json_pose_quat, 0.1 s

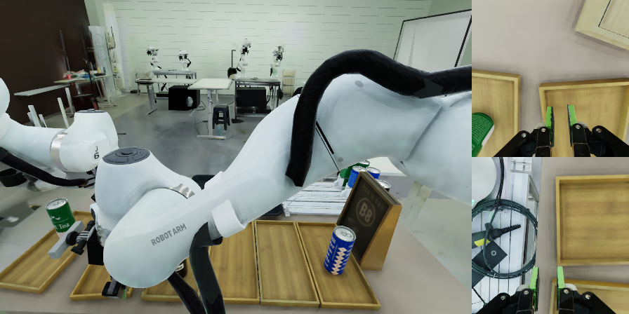R 220 232 68, -2 21 -98, 100 8 0, 22. L 472 369 55, 0 0 -100, 9 -100 0, 22. Camera -85 -19 558, 90 1 -44, 2 -100 2
{"right": {"position": [0.220, 0.232, 0.068], "rotation": [0.078, -0.675, -0.730, -0.071], "gripper": 0.022}, "left": {"position": [0.472, 0.369, 0.055], "rotation": [0.002, -0.999, -0.043, 0.000], "gripper": 0.022}}

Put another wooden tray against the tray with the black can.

{"right": {"position": [0.233, 0.257, 0.058], "rotation": [0.078, -0.673, -0.732, -0.071], "gripper": 0.023}, "left": {"position": [0.470, 0.393, 0.055], "rotation": [0.003, -0.999, -0.048, -0.001], "gripper": 0.023}}
